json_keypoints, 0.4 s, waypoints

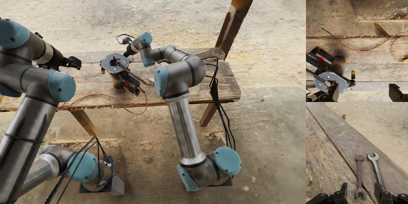R 797 190 91, 37 54 -75, 83 -56 1, 52. L 368 363 412, 47 -2 -88, 1 100 -2, 88. Camera -170 20 947, 54 -2 -84, -4 -100 0
{"right": {"points": [752.0, 125.3, 181.2, 767.0, 210.6, 90.6, 826.9, 170.0, 91.2]}, "left": {"points": [311.7, 366.0, 518.1, 369.1, 417.3, 411.5, 367.7, 309.7, 413.3]}}

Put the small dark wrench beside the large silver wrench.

{"done": true}
